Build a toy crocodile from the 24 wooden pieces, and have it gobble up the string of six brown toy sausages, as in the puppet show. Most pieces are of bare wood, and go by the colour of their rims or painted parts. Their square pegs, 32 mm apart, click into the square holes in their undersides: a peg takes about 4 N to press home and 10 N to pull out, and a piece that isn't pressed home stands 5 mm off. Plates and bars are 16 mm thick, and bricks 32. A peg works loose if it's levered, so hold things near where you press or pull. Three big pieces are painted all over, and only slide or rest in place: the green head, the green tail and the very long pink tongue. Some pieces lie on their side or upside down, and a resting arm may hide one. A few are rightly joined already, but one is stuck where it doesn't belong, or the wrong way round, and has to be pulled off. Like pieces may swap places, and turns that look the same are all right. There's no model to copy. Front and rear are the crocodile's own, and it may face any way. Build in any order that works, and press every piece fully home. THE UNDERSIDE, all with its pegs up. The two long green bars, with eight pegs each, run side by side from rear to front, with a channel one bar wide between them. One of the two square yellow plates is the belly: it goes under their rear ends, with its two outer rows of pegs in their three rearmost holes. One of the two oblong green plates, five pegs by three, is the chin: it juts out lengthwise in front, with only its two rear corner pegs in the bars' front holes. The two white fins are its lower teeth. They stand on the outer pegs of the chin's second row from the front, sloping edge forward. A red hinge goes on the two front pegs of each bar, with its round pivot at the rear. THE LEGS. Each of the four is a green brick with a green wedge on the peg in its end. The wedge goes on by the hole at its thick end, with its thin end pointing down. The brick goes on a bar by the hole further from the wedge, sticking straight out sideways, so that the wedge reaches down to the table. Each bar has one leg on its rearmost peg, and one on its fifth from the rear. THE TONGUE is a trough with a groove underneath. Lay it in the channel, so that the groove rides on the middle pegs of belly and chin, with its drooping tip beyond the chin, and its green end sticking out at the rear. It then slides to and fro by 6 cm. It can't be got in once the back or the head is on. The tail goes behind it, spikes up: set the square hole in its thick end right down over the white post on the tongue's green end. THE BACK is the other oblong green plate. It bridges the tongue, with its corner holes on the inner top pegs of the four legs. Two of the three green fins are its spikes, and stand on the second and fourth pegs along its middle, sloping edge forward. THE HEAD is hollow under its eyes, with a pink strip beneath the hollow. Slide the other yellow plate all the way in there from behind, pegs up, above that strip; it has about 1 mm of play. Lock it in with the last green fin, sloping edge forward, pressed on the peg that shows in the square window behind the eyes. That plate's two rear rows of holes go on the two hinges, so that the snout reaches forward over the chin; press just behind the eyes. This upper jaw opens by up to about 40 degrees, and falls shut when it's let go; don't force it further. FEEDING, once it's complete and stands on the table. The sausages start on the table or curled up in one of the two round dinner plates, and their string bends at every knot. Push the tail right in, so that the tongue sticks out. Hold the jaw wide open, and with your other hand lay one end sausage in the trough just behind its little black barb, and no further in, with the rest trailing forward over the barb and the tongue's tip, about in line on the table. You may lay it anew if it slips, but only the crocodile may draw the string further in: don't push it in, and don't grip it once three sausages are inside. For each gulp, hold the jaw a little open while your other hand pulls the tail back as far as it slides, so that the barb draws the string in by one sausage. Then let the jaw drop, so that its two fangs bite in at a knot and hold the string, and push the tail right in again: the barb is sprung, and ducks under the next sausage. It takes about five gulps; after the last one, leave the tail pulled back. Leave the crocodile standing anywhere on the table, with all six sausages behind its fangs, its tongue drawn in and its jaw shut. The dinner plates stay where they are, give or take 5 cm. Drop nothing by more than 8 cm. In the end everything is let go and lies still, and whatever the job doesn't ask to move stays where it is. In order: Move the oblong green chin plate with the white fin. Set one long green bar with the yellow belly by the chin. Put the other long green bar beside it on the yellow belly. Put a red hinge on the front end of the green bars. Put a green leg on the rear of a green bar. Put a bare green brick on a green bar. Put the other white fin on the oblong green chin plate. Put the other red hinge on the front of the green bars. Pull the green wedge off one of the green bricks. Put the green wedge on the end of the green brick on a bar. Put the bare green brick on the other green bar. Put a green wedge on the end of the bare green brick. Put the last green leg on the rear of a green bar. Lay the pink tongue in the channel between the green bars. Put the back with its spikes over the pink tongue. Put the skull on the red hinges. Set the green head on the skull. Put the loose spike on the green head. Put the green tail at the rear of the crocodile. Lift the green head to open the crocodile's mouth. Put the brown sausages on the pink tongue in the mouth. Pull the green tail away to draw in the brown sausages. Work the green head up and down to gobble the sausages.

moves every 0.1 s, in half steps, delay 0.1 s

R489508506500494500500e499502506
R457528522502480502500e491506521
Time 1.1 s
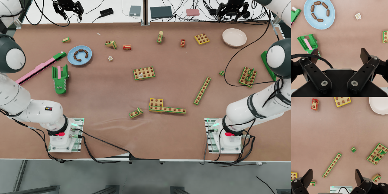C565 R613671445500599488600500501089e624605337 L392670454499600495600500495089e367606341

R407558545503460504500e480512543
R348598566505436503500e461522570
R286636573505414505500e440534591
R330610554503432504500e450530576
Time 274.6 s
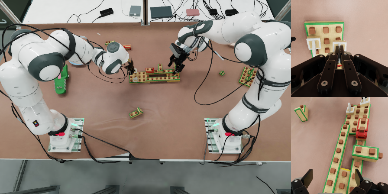C565 R541751418450579465469522593088e607616359 L474754424521595524491478597006e398617348

R512476474516480530500e527482480
R510476474516482528500e525482478
R509474475516484526500e525482478
R509474477513486522500e523482479
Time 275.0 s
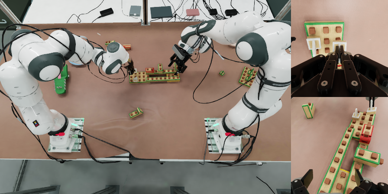C565 R542751417445576465458511590088e608616359 L474754424521595524491478597006e398617348

R507474477513488520500e523482479
R507474479511490519500e521482479
R507474479508492517500e519484477
R505474479506496513500e517484477
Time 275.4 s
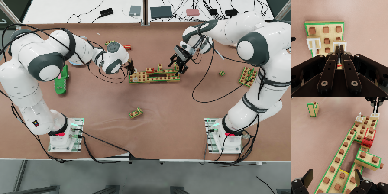C565 R542751417443574466453504588088e609616359 L474754424521595524491478597006e398617348

R505474479504498512500e517484477
R505474479503498510500
R505474479503500510500
R506478483501500508500
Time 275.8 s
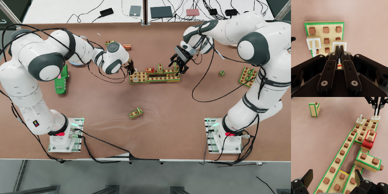C565 R542750416441573466452502588088e610615358 L474754424521595524491478597006e398617348

R504482487
R501490492
R498498498
R496504501
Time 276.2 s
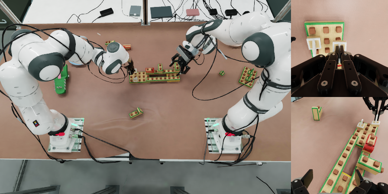C565 R543747414439572466452500588088e612613356 L474754424521595524491478597006e398617348

R496508503
R499508504
R499508504
R499508504
R499508504
R499508504
R499508504
R499506506
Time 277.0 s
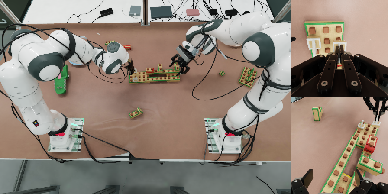C565 R543747413439572466452501588088e612613356 L474754424521595524491478597006e398617348

R499504506
R497502508
R497500508
R499500506
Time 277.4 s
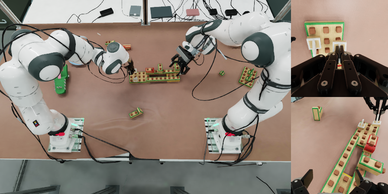C565 R543748414439572466452501588088e611614356 L474754424521595524491478597006e398617348

hold
hold
hold
hold
R500504498502500500460 L495510497502500498494
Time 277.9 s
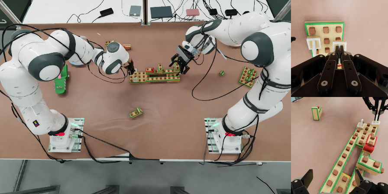C565 R543748414439572466452501588088e611614357 L474754424521595524491478597006e398617348

R500506498502500500460 L491520491
R497510496500500500460 L489528492501500496494
R495512495500500500460 L491532493
R495512495500500500460 L495526497
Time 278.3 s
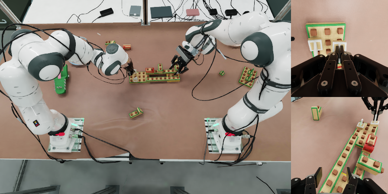C565 R543749414439572466452501588045e611614357 L472755422523594524491477597006e398617349

R493512495502500500460 L500522502
R493512495502500500470 L505518503
R491512493502500500485 L505516503
R484524488502498498495 L505516503
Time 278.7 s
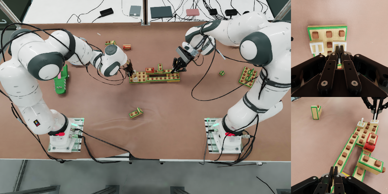C565 R543750414439571466452500588000e611615358 L472756422523594524491478597006e398617349

R480534485 L505516505
R475544483 L505516503
R473548484 L505514503
R478536487 L505508503
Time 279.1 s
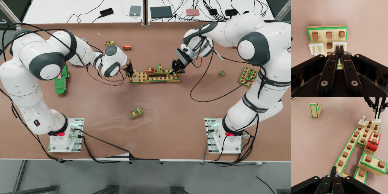C565 R541755412439572466452501588000e609616360 L472758422523594524491477597006e398618350

R485526494 L505502503
R490518499 L505496505
R492514501 L505494505
R492514499 L505496503
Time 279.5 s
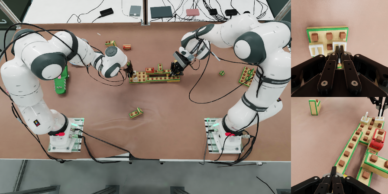C565 R540759412440572466452501587000e608618362 L472758422524594524491477597006e399618350

R495518497
R497520496
R499522496502500498500
R501524496
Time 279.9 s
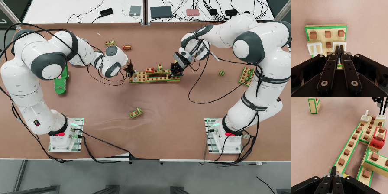C565 R540760412439572466452501588000e607619363 L473758423524594525491477597006e399618350

R503530493501500496500
R505536493501498494500
R505536493501498494500
R505536493501498494500
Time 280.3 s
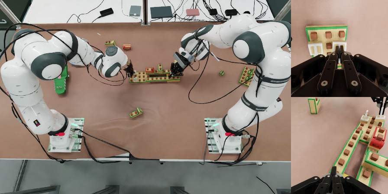C565 R540760412439572466452501588000e607619363 L472758423523594524491477597006e399619350

R505536493501498494500
R505536493501498494500
R505536493501498494500
R505536493501498494500
R505536493501498494500
R505536493501498494500
R505536493501498494500
R505536493501498494500 L500504500
R505536493501498494500 L500510500
R505536493501498494500 L498514500
R505536493501498494500 L500516500
R505536493501498494500 L500516502
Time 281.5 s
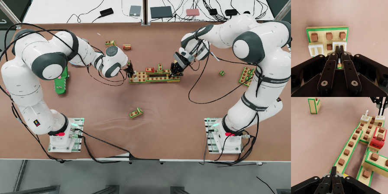C565 R540760412439572466452501588000e607619363 L472760422523595524491478597006e399619351

R505536493501498494500 L503516504
R505536493501498494500 L503512504
R505536493501498494500 L503512504
R505536493501498494500 L507512507
R505536493501498494500 L512512512
R505536493501498494500 L514512516
R505536493501498494500 L519512522
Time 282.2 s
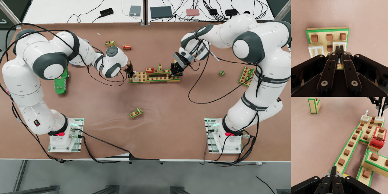C565 R540760412439572466452501588000e607619363 L472760422523594524491478597006e400620351

R505536493501498494500 L521512523
R505536493501498494500 L520514523
R505536493501498494500 L513514518
R505536493501498494500 L511516519
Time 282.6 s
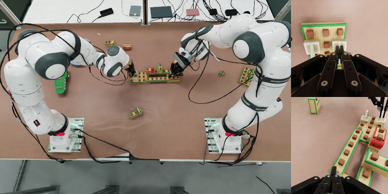C565 R540760412439572466452501588000e607619363 L475760425524594524491477597006e401620352

R505536493501498494500 L513514518
R505536493501498494500 L511514519
R505536493501498494500 L511514519
R505536493501498494500 L511514519
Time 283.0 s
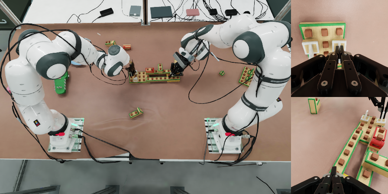C565 R540760412439572466452501588000e607619363 L475760425523594524491478597006e401621352

R505536493501498494500 L511512519495500507494
R505536493501498494500 L510512517488502514494
R505536493501498494500 L510512517482502519494
R505536493501498494500 L508512517481502521494
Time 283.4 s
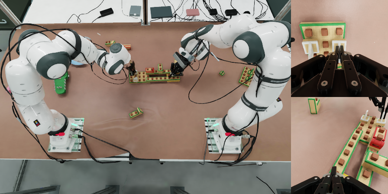C565 R540760412439572466452501588000e607619363 L476760425518597518493483598006e402622353

R505536493501498494500 L508510515479502523494
R505536493501498494500 L506510513479504523494
R505536493501498494500 L504508512479504523494
R505536493501498494500 L504506512479502523494
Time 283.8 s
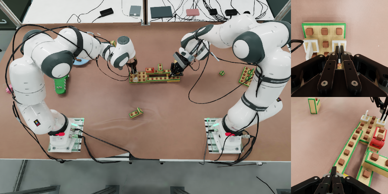C565 R540760412439572466452501588000e607619363 L476761426508600506495494600006e404624355

R505536493501498494500 L503506510486502518494
R505536493501498494500 L503506510493502511494
R505536493501498494500 L503506510499502506494
R505536493501498494500 L503506510
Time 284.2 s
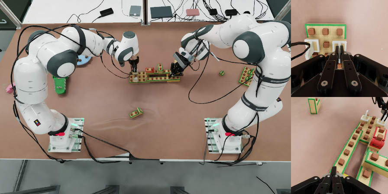C565 R540760412439572466452501588000e607619363 L476761426501600499496501600006e405627358

R505536493501498494500 L503506510
R505536493501498494500 L503506510
R505536493501498494500 L503506510
R505536493501498494500 L503506510
R505536493501498494500 L501512504
R505536493501498494500 L498518498
R505536493501498494500 L495526497503502506494
R505536493501498494500 L495534495503502508494
R505536493501498494500 L493538495499502506494
R505536493501498494500 L491544493497502505494
R505536493501498494500 L489548492498502502494
R505536493501498494500 L486554490502502498494
R505536493501498494500 L486558488504500501494
R505536493501498494500 L486562486507500505494
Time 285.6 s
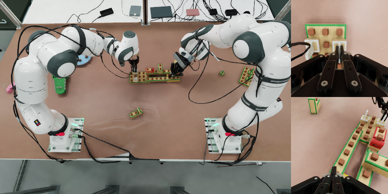C565 R540760412439572466452501588000e607619363 L476761426501600499496501600006e406627358

R505536493501498494500 L486562486503500510494
R505536493501498494500 L486562488500500512494
R505536493501498494500 L486562488499500510494
R505536493501498494500 L484562488499500506494
R505536493501498494500 L493538495503500504494
R505536493501498494500 L500514500504500501494
R505536493501498494500 L500512500504500501514
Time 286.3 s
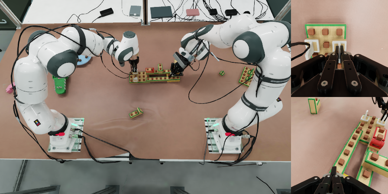C565 R540760412439572466452501588000e607619363 L476761426501600499496501600006e406627358

R505536493501498494500 L500510500504500501508
R505536493501498494500 L500496500504500501508
R505536493501498494500 L500480500
R505536493501498494500 L492448503
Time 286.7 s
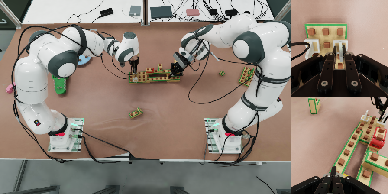C565 R540760412439572466452501588000e607619363 L477762425501600499497501600014e406627357

R505536493501498494500 L484420504
R505536493501498494500 L453414499504498501540
R505536493501498494500 L420418493503498504540
R505536493501498494500 L391430489503498504540
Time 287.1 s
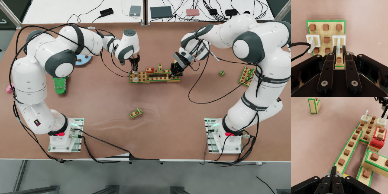C565 R540760412439572466452501588000e607619363 L477754427503600500497500600027e403624356

R505536493501498494500 L372442484503500504540
R505536493501498494500 L366448481503500504540
R505536493501498494500 L368450478503500504537
R505536493501498494500 L400458480502500502525
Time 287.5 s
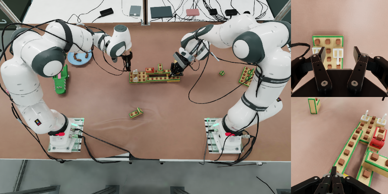C565 R540760412439572466452501588000e607619363 L462749426502600499497501600075e395617352

R505536493501498494500 L404458479504500501513
R505536493501498494500 L402458480
R505536493501498494500 L392458481
R505536493501498494500 L409464485
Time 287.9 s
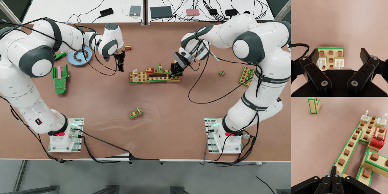C565 R540760412439572466452501588000e607619363 L451745425501600499497502600088e389613348

R505536493501498494500 L405460483
R505536493501498494500 L400458482
R505536493501498494500 L396458480
R505536493501498494500 L409462483
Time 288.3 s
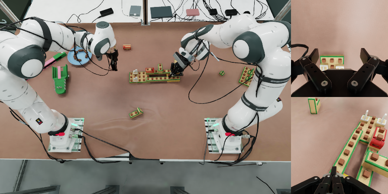C565 R540760412439572466452501588000e607619363 L441742425502600498496502600088e383609344

R505536493501498494500 L415464482
R505536493501498494500 L423468481
R505536493501498494500 L427470482505500503500
R505536493501498494500 L431474484505500503500
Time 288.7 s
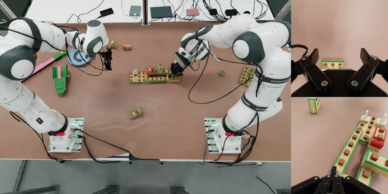C565 R540760412439572466452501588000e607619363 L433739424503600499496501600088e377607340

R505536493501498494500 L437474485505502505500
R505536493501498494500 L441476486505502505500
R505536493501498494500 L447478485505502505500
R505536493501498494500 L447478485503502506500
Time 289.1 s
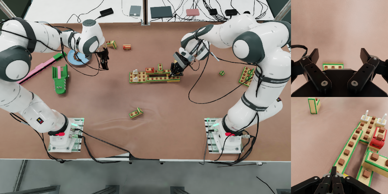C565 R540760412439572466452501588000e607619363 L428737423503600499495501600088e375606338

R505536493501498494500 L447478485503502506500
R505536493501498494500 L447478485503502506500
R505536493501498494500 L454480486505502505500
R505536493501498494500 L460482486505502505500
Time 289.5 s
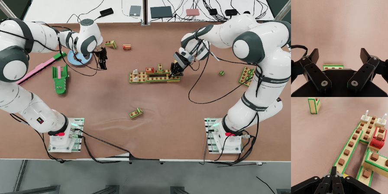C565 R540760412439572466452501588000e607619363 L426737423503600499496501600088e373606337

R505536493501498494500 L464484485505502505500
R505536493501498494500 L466484487
R505536493501498494500 L468484486
R505536493501498494500 L472484488
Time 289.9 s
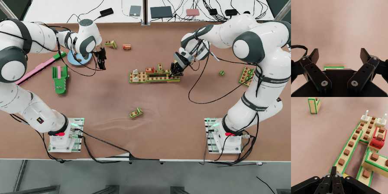C565 R540760412439572466452501588000e607619363 L424736423502600500497500600088e372605336

R505536493501498494500 L482486490
R505536493501498494500 L491490493
R505536493501498494500 L498496498
R505536493501498494500
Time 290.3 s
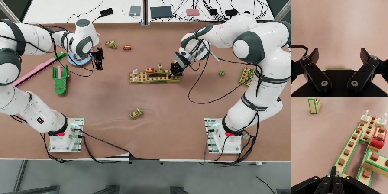C565 R540760412439572466452501588000e607619363 L421734421501600501497499600088e369604333

R505536493501498494500 L505504503
R505536493501498494500 L505506505
R505536493501498494500 L505506505
R505536493501498494500 L505506505
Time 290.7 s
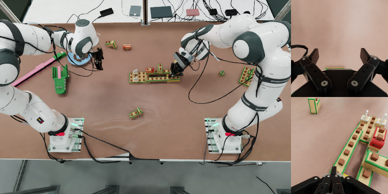C565 R540760412439572466452501588000e607619363 L421734421501600501496499600088e369604333

R505536493501498494500 L505506505
R505536493501498494500 L505506505
R505536493501498494500 L505506505
R505536493501498494500 L505504505
R505536493501498494500 L505502505
R505536493501498494500 L505500505
R505536493501498494500 L505500503
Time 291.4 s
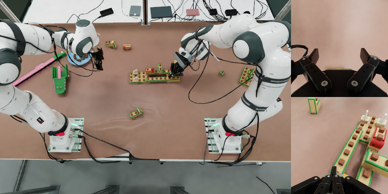C565 R540760412439572466452501588000e607619363 L421735421501600501496499600088e370604333

R505536493501498494500 L504500501
R505536493501498494500
R505536493501498494500
R505536493501498494500
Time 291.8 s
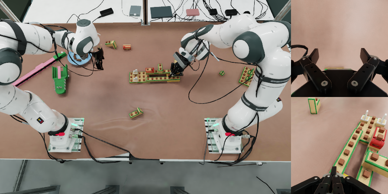C565 R540760412439572466452501588000e607619363 L421735422501600501497499600088e371605334

R505536493501498494500
R505536493501498494500
R505536493501498494500 L513500504e507502507
R505536493501498494500 L547504518e530508526
R505536493501498494500 L600514534500500502500e562522554
R505536493501498494500 L658530544e598538581
R505536493501498494500 L704554546e629558601
R505536493501498494500 L731576532e648578606
